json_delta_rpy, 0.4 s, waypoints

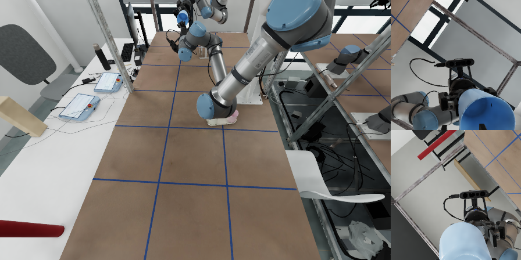R 501 -161 519, 1 100 0, -64 0 -77, 63. L 481 -72 491, 5 -100 8, 57 10 81, 41. Camera 377 1054 914, 3 -58 -82, -100 -4 -1

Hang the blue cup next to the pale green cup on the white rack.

{"right": {"position": {"x": -56.3, "y": -92.3, "z": -68.3}, "rotation": {"roll": -13.3, "pitch": 0.9, "yaw": 9.5}, "grip": 0.45}, "left": {"position": {"x": 1.3, "y": 5.6, "z": 0.0}, "rotation": {"roll": 0.0, "pitch": 0.0, "yaw": 0.1}}}
